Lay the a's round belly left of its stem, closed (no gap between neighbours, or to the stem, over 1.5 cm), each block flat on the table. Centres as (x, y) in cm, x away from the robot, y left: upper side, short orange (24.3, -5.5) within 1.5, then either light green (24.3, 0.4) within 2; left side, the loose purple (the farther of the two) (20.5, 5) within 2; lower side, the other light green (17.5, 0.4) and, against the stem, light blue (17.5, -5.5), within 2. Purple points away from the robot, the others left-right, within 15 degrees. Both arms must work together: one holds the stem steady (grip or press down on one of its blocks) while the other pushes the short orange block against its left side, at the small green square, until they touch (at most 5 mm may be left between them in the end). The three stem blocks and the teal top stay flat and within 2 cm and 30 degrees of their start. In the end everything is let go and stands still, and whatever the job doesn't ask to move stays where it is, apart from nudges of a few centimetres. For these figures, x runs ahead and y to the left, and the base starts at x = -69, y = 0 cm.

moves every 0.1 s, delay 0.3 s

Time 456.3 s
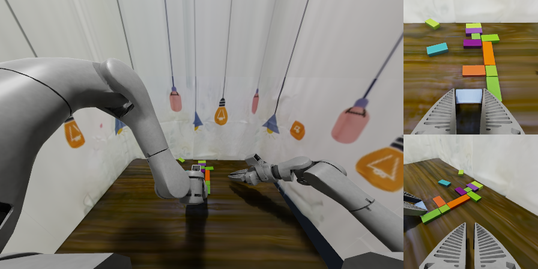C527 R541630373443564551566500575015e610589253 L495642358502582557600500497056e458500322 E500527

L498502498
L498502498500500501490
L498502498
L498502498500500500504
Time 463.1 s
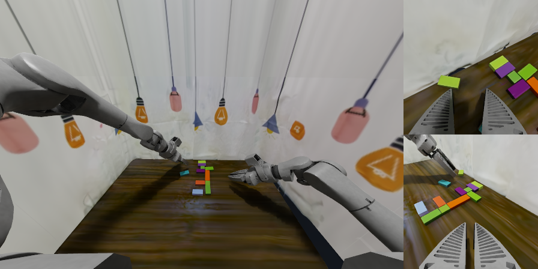C527 R541630373443564551566500575015e610589253 L467636410530582549586499448067e424499317 E500527

L495503507499503500500e498509502
L495503507499503500500e498509502
L494504506499502500500
L495504505
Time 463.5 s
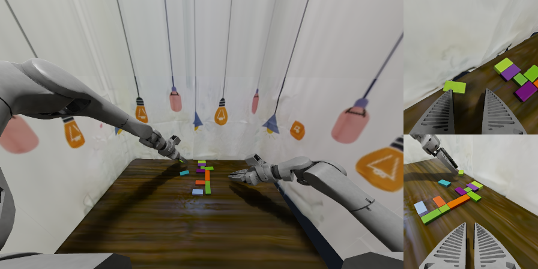C527 R541630373443564551566500575015e610589253 L466636414532582548583500445067e425501318 E500527

L497503505500503501500
L498502504500503501500
L499502503
L498503503499502500500
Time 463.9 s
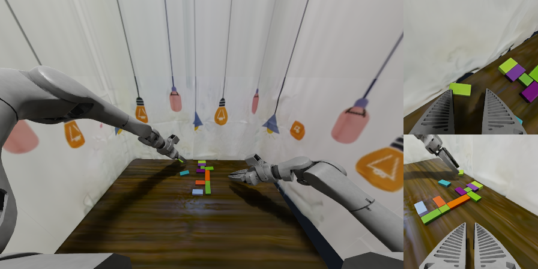C527 R541630373443564551566500575015e610589253 L464637417533582547582500443067e425504319 E500527

L499503502
L498502503
L499502502500502500500
L499502503
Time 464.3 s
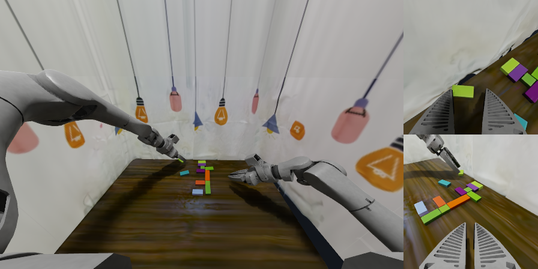C527 R541630373443564551566500575015e610589253 L463637419534582546581500441067e426505320 E500527

L500501503500502500500
L500500504
L500501504500502500500
L500501503
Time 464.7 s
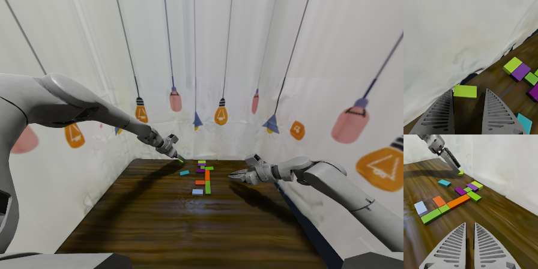C527 R541630373443564551566500575015e610589253 L461638421535582546580500440067e427507320 E500527

L500501503500502500500
L500501502
hold
hold
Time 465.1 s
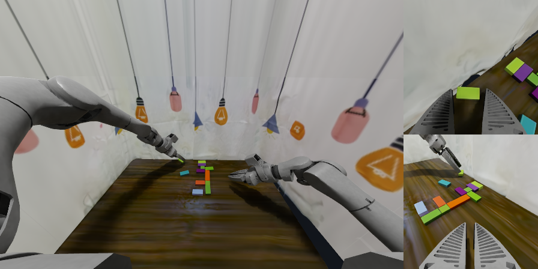C527 R541630373443564551566500575015e610589253 L461638422536582545579500439067e428508321 E500527

L502500500
L502500500
hold
hold
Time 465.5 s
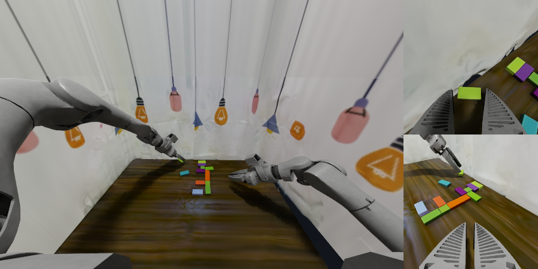C527 R541630373443564551566500575015e610589253 L460638423536582545579500438067e428509321 E500527

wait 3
L501501500
L501503500
L501505500500501500500
L502505501
L502503501
L501503500
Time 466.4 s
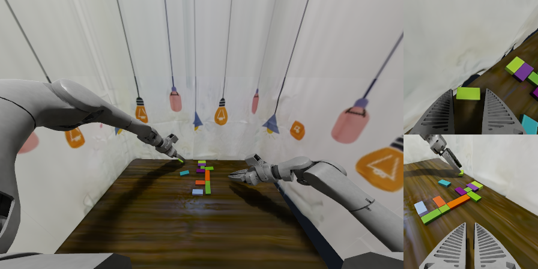C527 R541630373443564551566500575015e610589253 L461639423536582544578500437067e429510322 E500527

L500504500
L500505500
L500505500
L501505500
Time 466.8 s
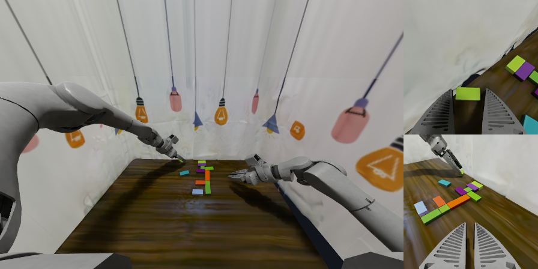C527 R541630373443564551566500575015e610589253 L461640423536582544578500437067e429511322 E500527

L501505500
L501503500
hold
hold
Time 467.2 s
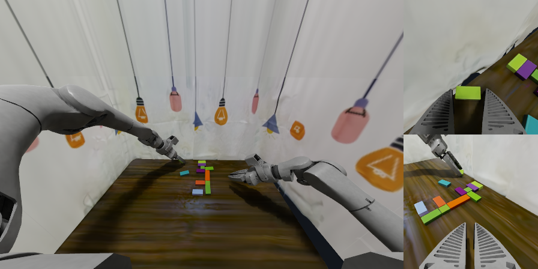C527 R541630373443564551566500575015e610589253 L461642423536582544578500437067e430513322 E500527

hold
L500499500500500500480
L500500500500500500480
L500500500500500500491
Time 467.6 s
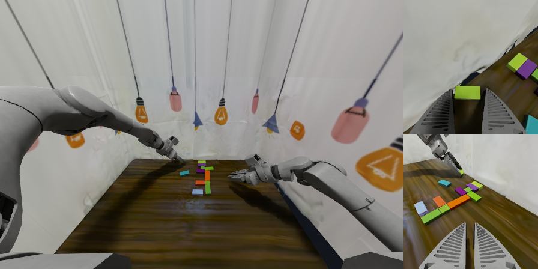C527 R541630373443564551566500575015e610589253 L461643423536582544578500437067e430513322 E500527

L499500500500500500493
L499500500500500500493
L500500500500500500493
L500494500
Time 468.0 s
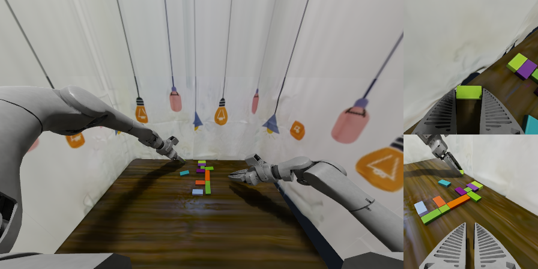C527 R541630373443564551566500575015e610589253 L461643423536582544578500437054e430512322 E500527

L500488500
L498484500
L497487499
L498490494499498501490
L499491489499497501490
L499490488499496500490
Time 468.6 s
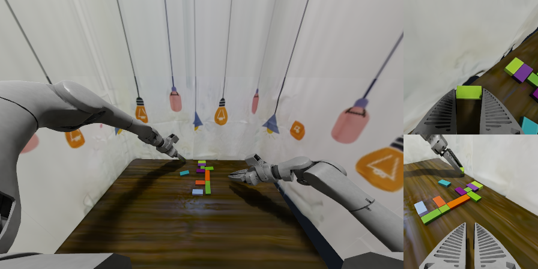C527 R541630373443564551566500575015e610589253 L462637423537582545577500437054e429509321 E500527

L499490489500496500490
L499492490500497500490
L500495489500496500490
L500498487500495500490
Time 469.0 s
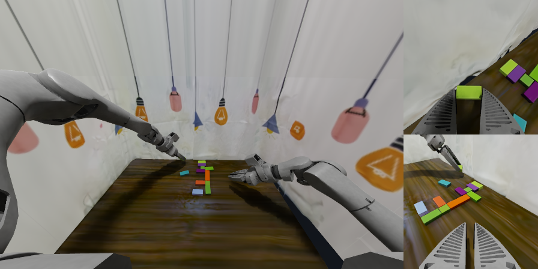C527 R541630373443564551566500575015e610589253 L463634419535582546580500440054e426504319 E500527

L501499485500496500490
L501499486500496500490
L501499486500495500490e485496492
L502499486500495500490e484497492
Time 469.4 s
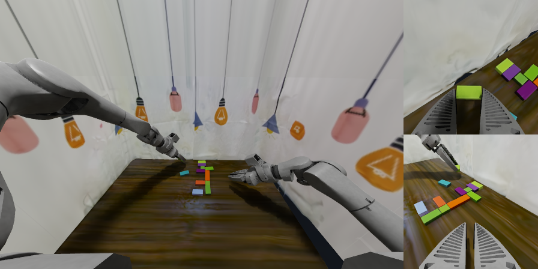C527 R541630373443564551566500575015e610589253 L464633414533582547582500443054e423500317 E500527

L500501484499495500490
L499501488499497500490
L501499490499497500490
L501500488500496500490
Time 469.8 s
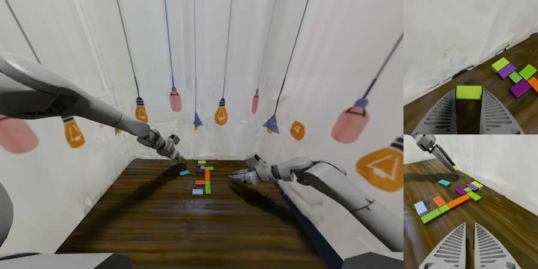C527 R541630373443564551566500575015e610589253 L465633409530582549585500448054e419498314 E500527

L502500485500496500490
L502499485500495499490
L502499486500495500490
L502500485500495500490
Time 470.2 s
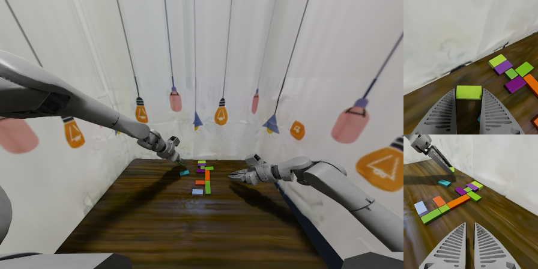C527 R541630373443564551566500575015e610589253 L466633404527582550588500452054e416497312 E500527

L502500485500496500490
L500500490500497500490
L500499491500497500490e491502495
L501500488499496500490e490503495
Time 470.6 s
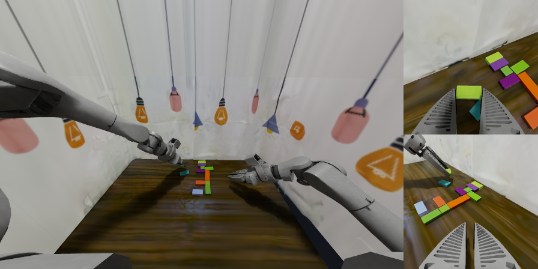C527 R541630373443564551566500575015e610589253 L467633399525582552590500456054e414496311 E500527

L502502483499495500490
L501503481499495500490
L503501483500496499490
L502501485500496499490
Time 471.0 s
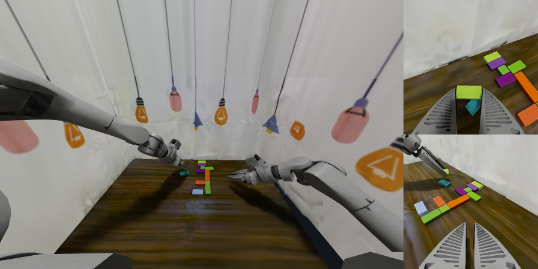C527 R541630373443564551566500575015e610589253 L468632394522582553592501461054e411496309 E500527

L501500485499495500490
L500500490499496500490
L502500490500497500490
L502500488500496500490
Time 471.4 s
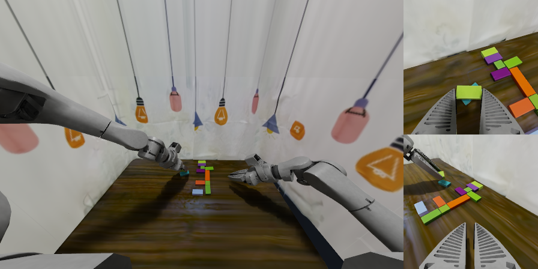C527 R541630373443564551566500575015e610589253 L470633388519582554594500466054e409497308 E500527

L503501484499495500490
L502500484500495500490
L503500484500496500490
L502501484499496500490
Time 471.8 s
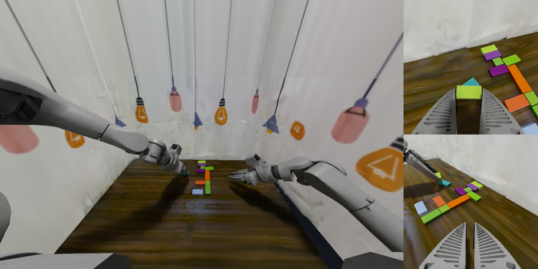C527 R541630373443564551566500575015e610589253 L471632384517582555595500470054e408497307 E500527

L502502484499496500490e496506499
L502501489500497500490e496505499
L501503488500497500490
L501503487500496500490
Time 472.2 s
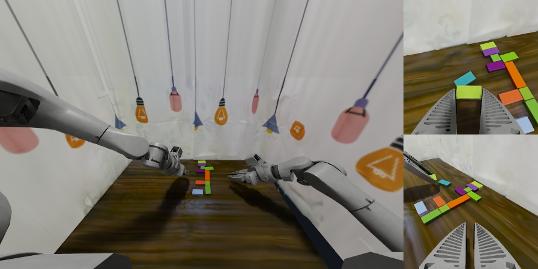C527 R541630373443564551566500575015e610589253 L472632378514582555597500475054e408498307 E500527

L502503485499496500490
L503503484499496500490
L503504483500495500490
L503504483500496500490e513499509
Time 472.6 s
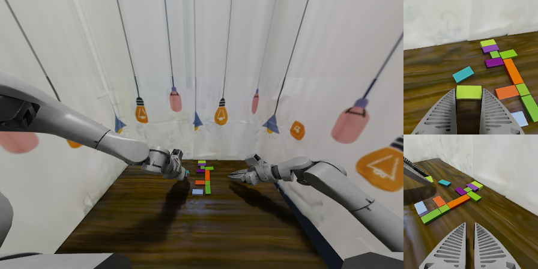C527 R541630373443564551566500575015e610589253 L473633373511582556598500481054e407501308 E500527

L504504484499497500490e516496509
L503501490500497500490
L501501491
L501503489500498500490e515497508
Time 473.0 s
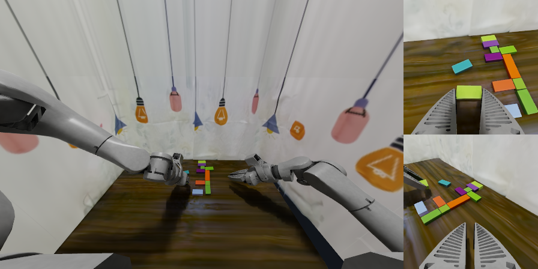C527 R541630373443564551566500575015e610589253 L474634367508582556599500486054e410502310 E500527

L501504489499497500490e520494509
L504501492
L503501492500498500490
L500503492e518497508
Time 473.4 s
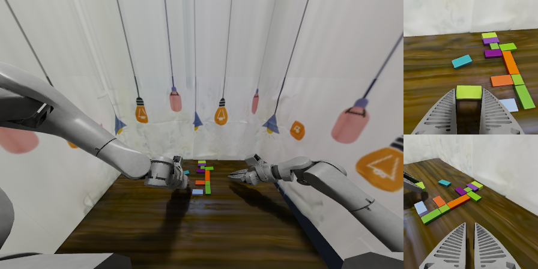C527 R541630373443564551566500575015e610589253 L475635364506582557600500490054e414501313 E500527

L501503492500498501490e522494508
L501501494
L500502494
L499503494499498500490e517495505
